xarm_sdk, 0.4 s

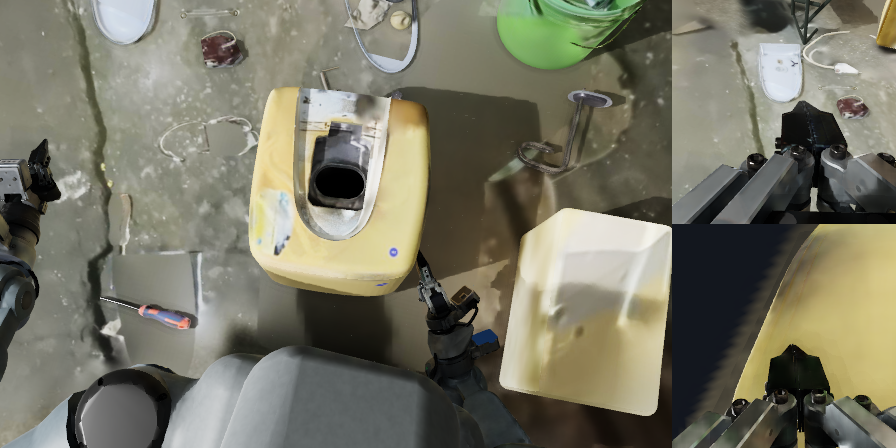R 328 -86 277, 74 52 43, 35 25 -90, 0. L 337 568 433, 88 24 -42, 26 -97 0, 0. Camera 104 17 1443, 20 5 -98, 23 -97 0
right.set_servo_cartesian([327.8, -86.2, 277.1, -64.5, 0.1, -54.6])
right.set_gripper_position(0)
left.set_servo_cartesian([336.7, 568.4, 433.4, 179.6, -65.3, 15.5])
left.set_gripper_position(0)

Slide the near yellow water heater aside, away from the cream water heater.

right.set_servo_cartesian([322.0, -79.7, 277.7, -64.4, -0.1, -53.3])
left.set_servo_cartesian([336.7, 568.2, 433.4, 179.6, -65.2, 15.6])
